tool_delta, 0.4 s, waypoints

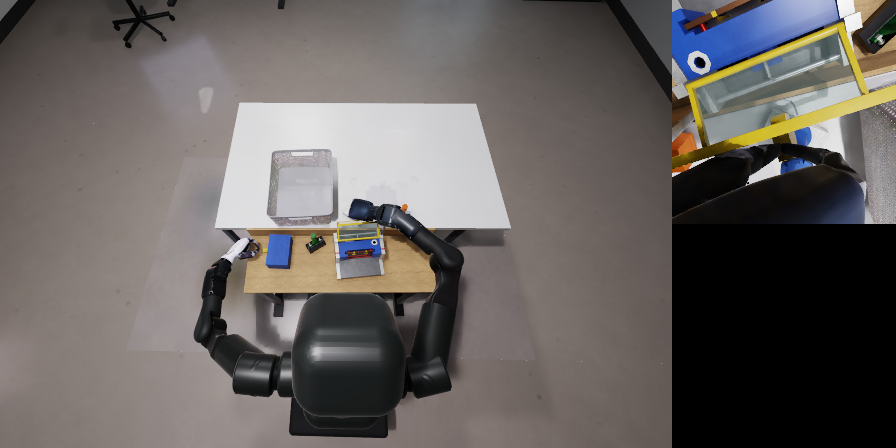R 96 996 456, 3 99 13, -97 0 26, 0, tips -17 103 162, -18 124 173, -22 93 113, -40 97 114, -58 100 109. L -341 1148 372, 69 73 3, -3 0 100, 0, tips -11 117 153, -11 146 160, 3 107 105, 22 112 108, 41 115 108. Camera 1116, 1 92 40, 100 -1 0

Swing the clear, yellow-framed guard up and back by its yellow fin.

R492501507501501501500i500500500 L500500500500500500500t500500500i500500500
